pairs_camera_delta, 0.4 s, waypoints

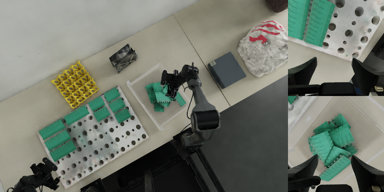R 139 -44 1030, -32 31 90, 18 -91 38, 77. L -472 395 931, 0 17 99, 78 62 -11, 82. Camera 1111, 0 -15 -99

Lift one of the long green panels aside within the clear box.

R: position x=-5 y=+5 z=+4 rotation rx=-1.4 ry=-0.4 rz=-0.9 grip=+1 | L: position x=+0 y=+0 z=+0 rotation rx=-0.1 ry=+0.1 rz=+0.2 grip=-1
